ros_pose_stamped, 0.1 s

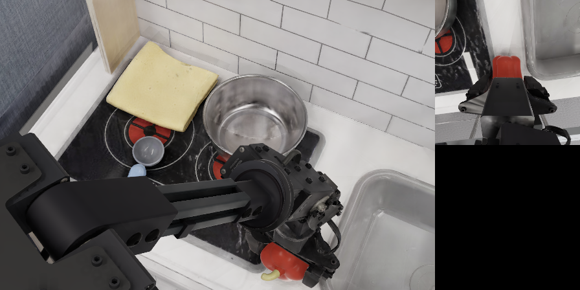R 255 -97 31, 2 -1 -100, -12 -99 1, 55. Camera 28 -139 616, 46 24 -86, 47 -88 0
pose: {position: {x: 0.2549, y: -0.0972, z: 0.0306}, orientation: {x: 0.998, y: -0.060, z: 0.009, w: 0.006}}
gripper: {position: 0.0552}

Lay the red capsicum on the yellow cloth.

pose: {position: {x: 0.2542, y: -0.0957, z: 0.0279}, orientation: {x: 0.998, y: -0.056, z: -0.002, w: -0.003}}
gripper: {position: 0.0560}
